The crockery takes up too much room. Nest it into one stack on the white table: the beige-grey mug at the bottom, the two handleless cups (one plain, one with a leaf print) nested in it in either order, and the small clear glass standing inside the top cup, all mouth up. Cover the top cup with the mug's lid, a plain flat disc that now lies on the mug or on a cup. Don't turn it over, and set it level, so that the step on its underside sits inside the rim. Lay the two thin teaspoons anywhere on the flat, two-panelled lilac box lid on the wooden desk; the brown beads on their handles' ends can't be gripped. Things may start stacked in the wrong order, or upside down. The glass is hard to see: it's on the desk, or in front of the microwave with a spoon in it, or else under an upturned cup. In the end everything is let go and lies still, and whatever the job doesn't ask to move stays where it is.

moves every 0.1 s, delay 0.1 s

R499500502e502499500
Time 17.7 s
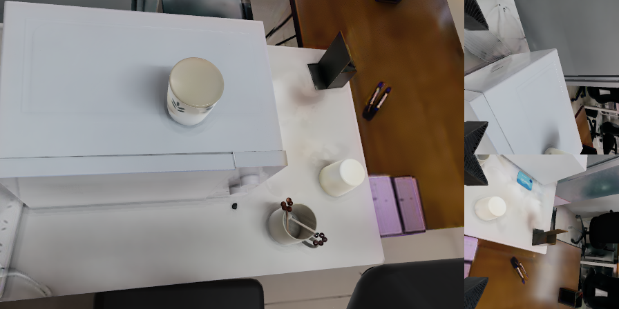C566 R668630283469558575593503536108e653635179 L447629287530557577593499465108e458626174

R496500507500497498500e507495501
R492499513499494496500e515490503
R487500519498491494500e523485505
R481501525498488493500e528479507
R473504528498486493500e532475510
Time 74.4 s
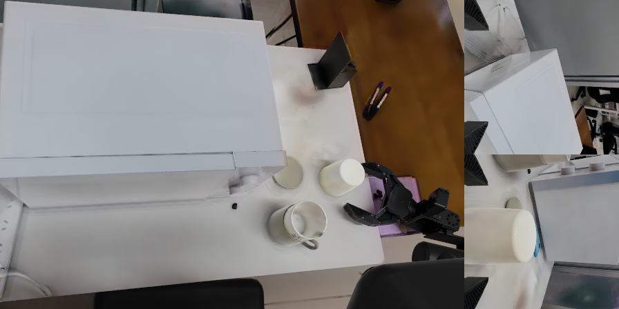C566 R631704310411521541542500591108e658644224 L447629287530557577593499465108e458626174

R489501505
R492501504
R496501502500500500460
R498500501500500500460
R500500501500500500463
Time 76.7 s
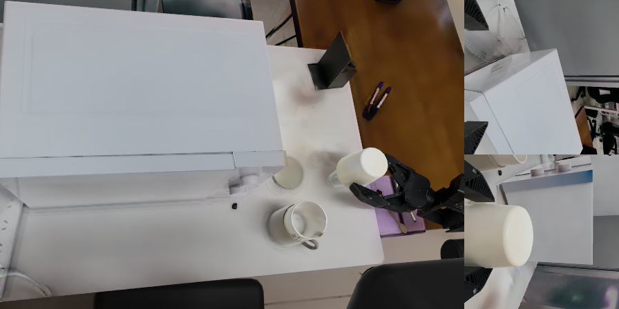C566 R627683312411521541542501591077e672631211 L447629287530557577593499465108e458626174

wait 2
Re500500499
R499498500499501502490e500499499
R498496499496502506490e501498497
R497496497493502508490e502497496
R495495495492503510490e502496495
R493493495490503513490e503495494
R492494493488503515490e503495494
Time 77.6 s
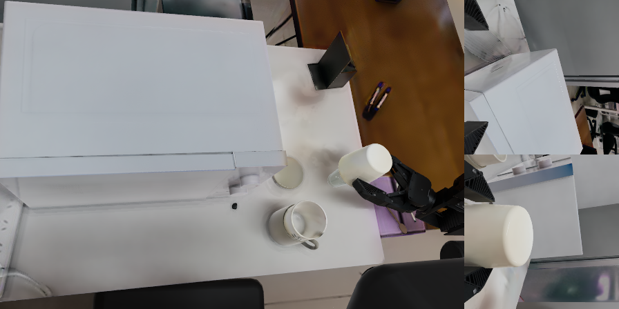C566 R626679312411512545546515588077e673629209 L447629287530557577593499465108e458626174

R491493491486503516490e504494493
R490493489484503518490e504493492
R488492488483502520490e504493493
R487493487482502522490e504492493
R486492485480501523490e505492493
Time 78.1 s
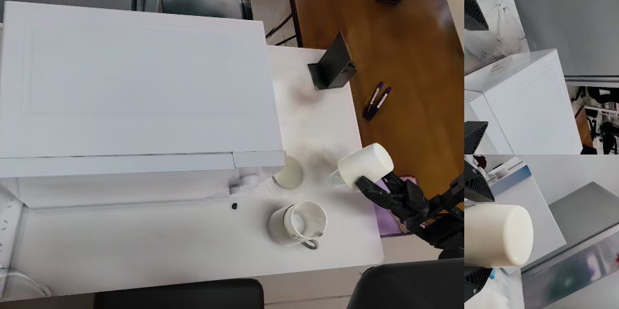C566 R622674309414494550540552576077e675626206 L447629287530557577593499465108e458626174

R484492483479500523490e505491492
R484490482479500524490e505491493
R484490482479500525490e505491493
R484490481479500525490e504491494
R485489481479499525490e504491494
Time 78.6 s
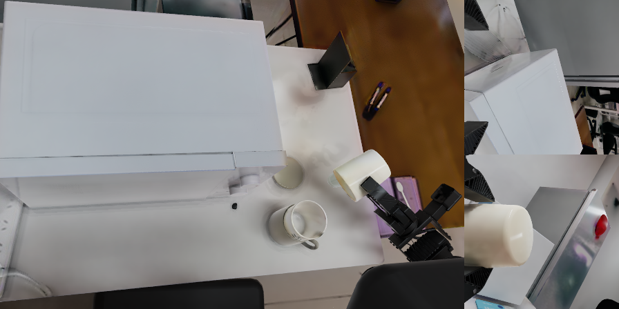C566 R616667303422476558510587549077e677622203 L447629287530557577593499465108e458626174

R485489482480499525490e504491495
R487488483481499524490e504492496
R488487484482498523490e504492496
R491487486484499522490e503492496
R492488488486499520490e503493497
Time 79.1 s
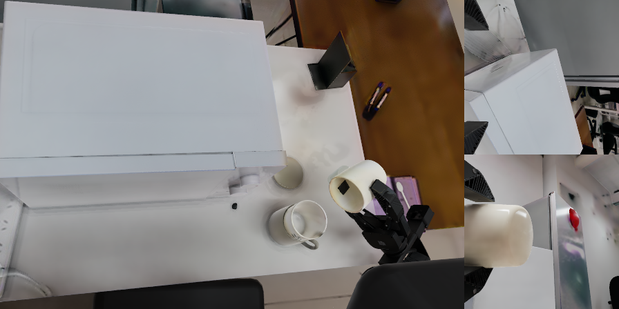C566 R610660296435466568469593517077e679617201 L447629287530557577593499465108e458626174

R493489489487499518490e503494497
R495490491489500515490e502494497
R496493492491500512490e502495498
R497495493493499509490e501497499
R498497495496499506490e501498499
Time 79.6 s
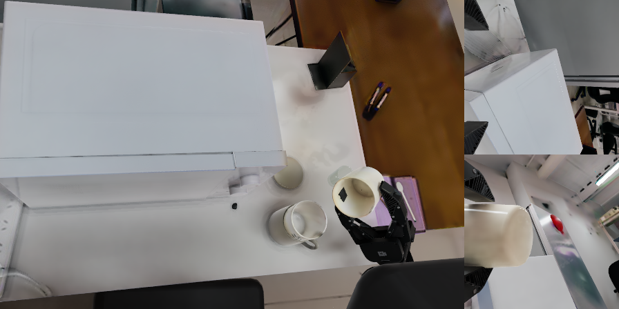C566 R608655293445463575445583500077e680615200 L447629287530557577593499465108e458626174

R499499497e500500500
hold
hold
hold
hold
hold
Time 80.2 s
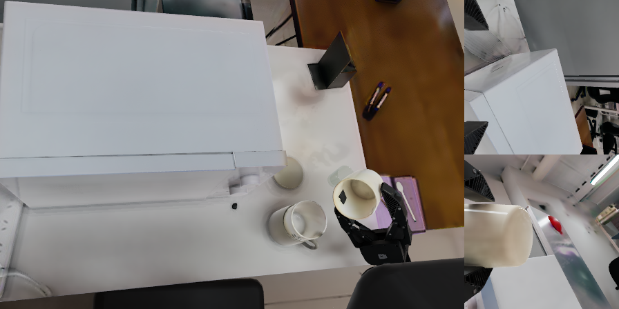C566 R608654292446463576442581498077e680615199 L447629287530557577593499465108e458626174

R499500498498501504490e498503498
R496500494493504516490e491513490
R492501489487508531490e480526482
R488503486482511543490e470535476
R485505486480513550490e463539475
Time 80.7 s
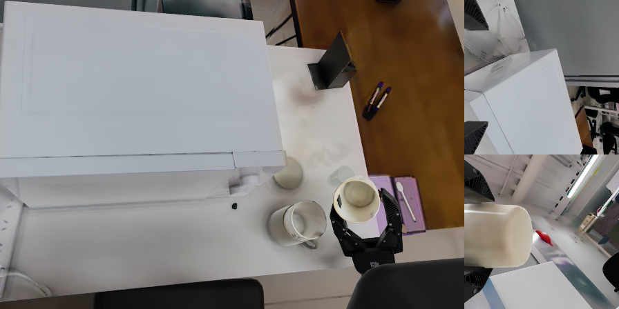C566 R607654290465460585419559494077e675621195 L447629287530557577593499465108e458626174

R482507487481513552490e458538479
R480509489484511549490e458535484
R481508492487509540490e464527489
R486506495492505525490e476516494
R492501497497502510490e490507497
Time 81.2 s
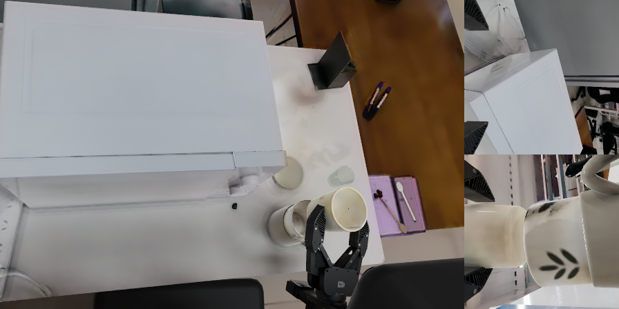C566 R600659285511478597402483507077e658636186 L447629287530557577593499465108e458626174

R497500499
hold
hold
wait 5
R499499499
R499499497
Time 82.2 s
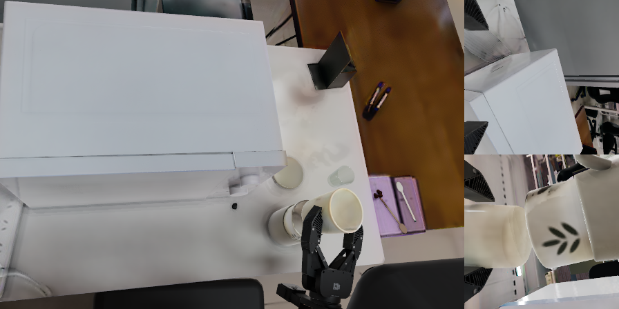C566 R599659284513480597403478509077e655638186 L447629287530557577593499465108e458626174

R500505497
R500512498
R500516500
R500511501
R504506500
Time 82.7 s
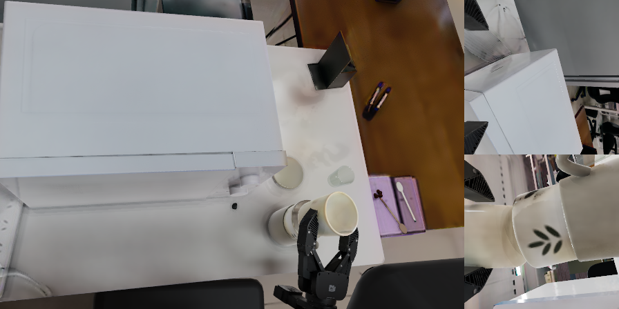C566 R599663283513480597403478509077e654639186 L447629287530557577593499465108e458626174

R508504500
R502506500500500491490
R495508501499500483490
R494511501499500487490
R496513500499500493490
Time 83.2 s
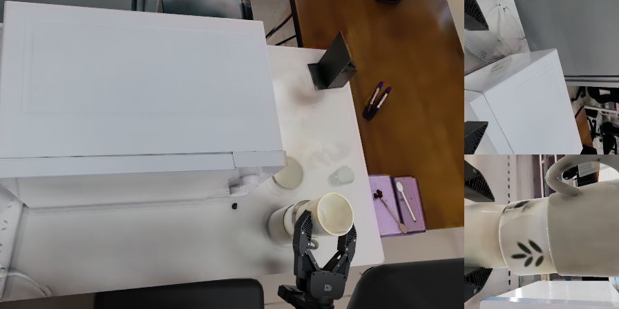C566 R598666283510479597401491508077e654639186 L447629287530557577593499465108e458626174

R497515501499500494490
R496514501500500494490
R498513501500500497490
R500513501
R501508500500501500532
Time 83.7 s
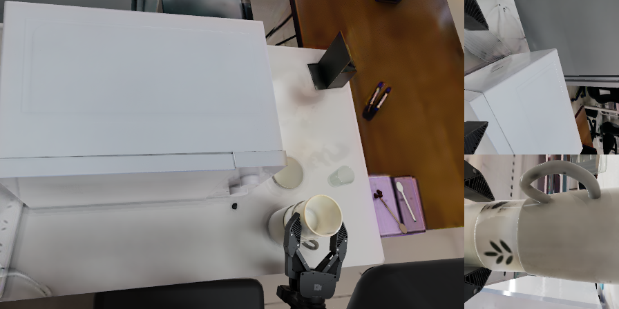C566 R596673284508479598400500508077e652641187 L447629287530557577593499465108e458626174

R500503500500501500532
R500501500500500500526
R501502500500500499511
hold
R502501500
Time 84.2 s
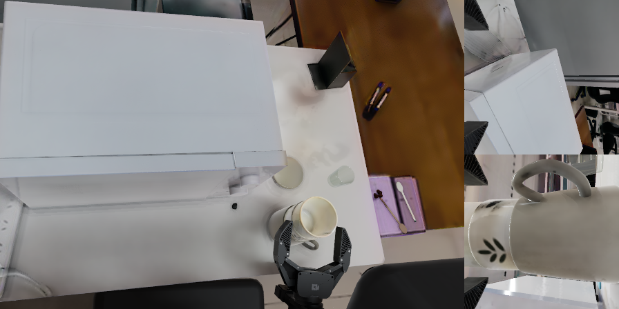C566 R596674284508479597400500508108e651642187 L447629287530557577593499465108e458626174

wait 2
R501487500
R501473500
R500462499
R500459499
R500465499499500501460
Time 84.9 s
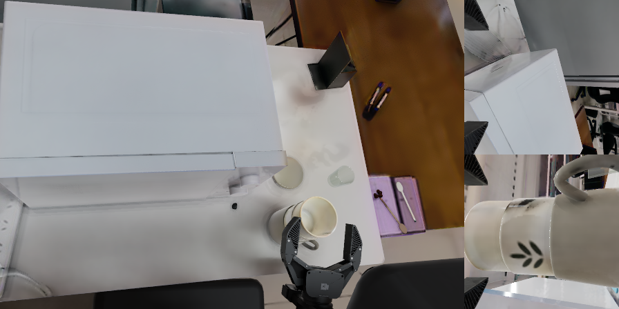C566 R596663284508479597400501509108e655638185 L447629287530557577593499465108e458626174

R500473499499500501460
R500486499500500500460
R500496499500500500460
R500500499500500500460
R500500499500500500460
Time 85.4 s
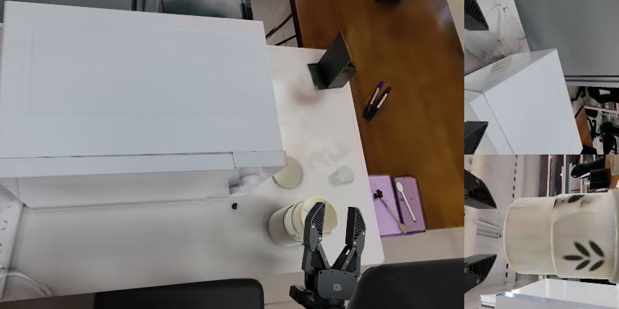C566 R596654284509479597400500509054e659633183 L447629287530557577593499465108e458626174

R500500500500500500465
R500500500500500500478
R500500500500500500489
hold
hold
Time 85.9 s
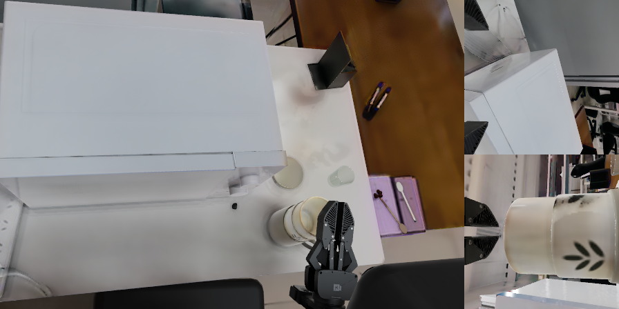C566 R596654284509480597400500509013e659633183 L447629287530557577593499465108e458626174

hold
R500499500501499499500e502498501
R500496501503495495500e508495503
R500492502506491490500e515489505
R500488502509487485500e521484508
R496487501511482480500e527478512
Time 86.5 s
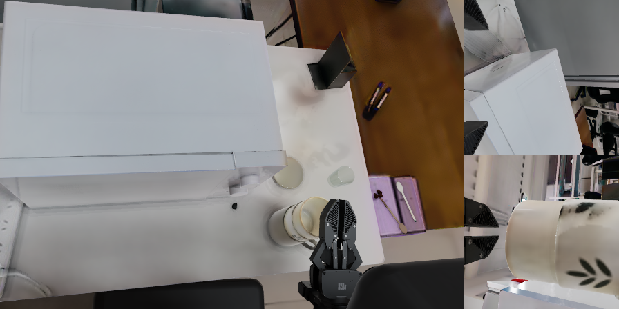C566 R595651284497473596400509500012e663630184 L447629287530557577593499465108e458626174

R492488497513477475500e531473516
R487493491514472471500e533468521
R484501484514468468500e534464526
R483511477514465464500e533460532
R487523470514462461500e530457538
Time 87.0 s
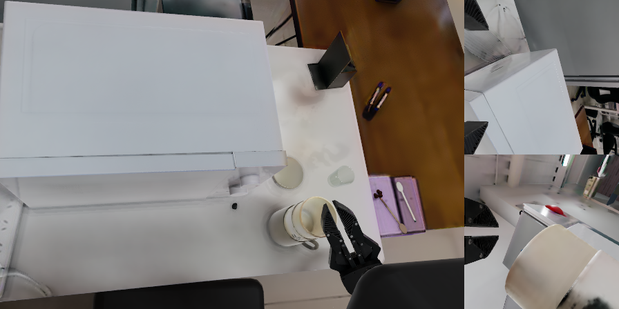C566 R587649278438469572428558463012e678615195 L447629287530557577593499465108e458626174

R495534464514458459500e526455545
R509544464514457457500e520455550
R525551469515457455500e513456554
R540552478516457455500e506458556
R552549494517458457500e499462559
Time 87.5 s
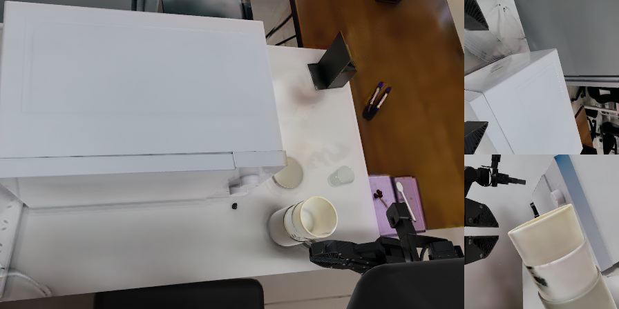C566 R591670260404526504523590462012e688594218 L447629287530557577593499465108e458626174

R561546508519457456500e492466563
R562532533521460460500e486469560
R554518550522464465500e482474555
R542508561522468469500e479480550
R530500565521472473500e477485544
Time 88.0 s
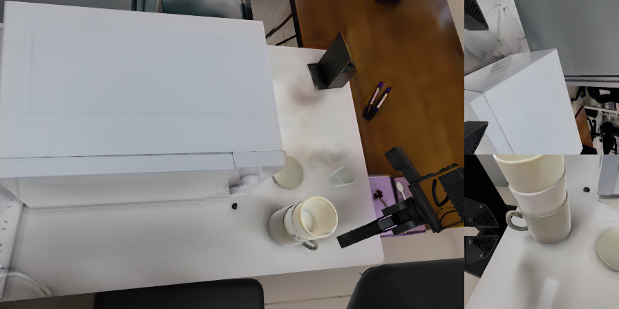C566 R621689272458587474583548529012e683579246 L447629287530557577593499465108e458626174

R516493567520475478500e477489539
R505488561518479483500e478492532
R498487551515484488500e482494524
R495489538511488492500e486497517
R496493522507493495500e491499511
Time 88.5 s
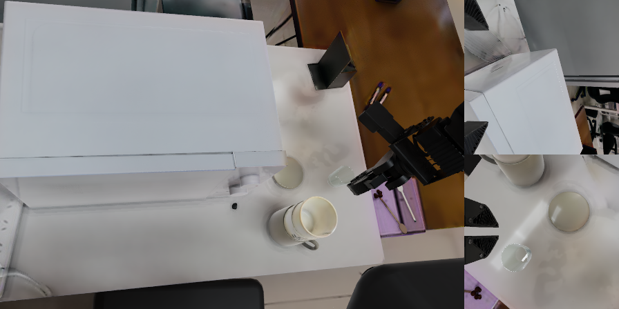C566 R628685302497600496574505568012e673574262 L447629287530557577593499465108e458626174

R497497508503497498500e496500504
hold
hold
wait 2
R500506500
R501512501
